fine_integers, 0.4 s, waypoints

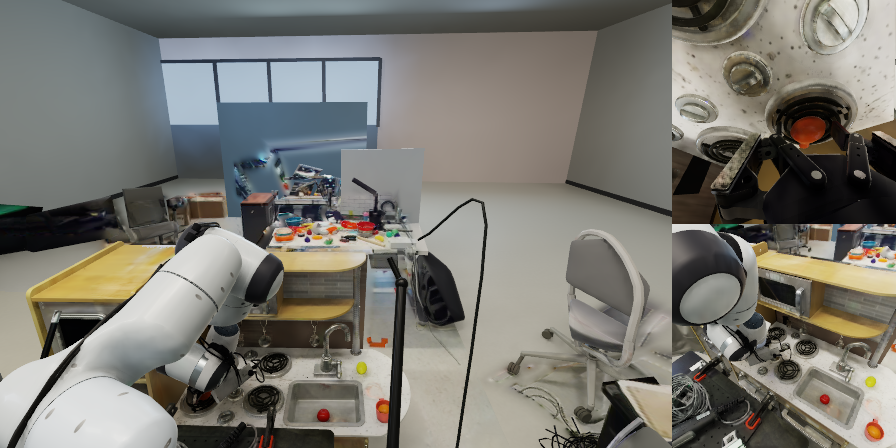R 547 163 30, 20 38 -90, -88 48 1, 69. Camera -281 -329 884, 95 7 -30, 8 -100 0
54726,16269,2980,-13987,23564,3263,6903

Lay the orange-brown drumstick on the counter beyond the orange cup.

54892,16797,3129,-14268,24094,2837,5784
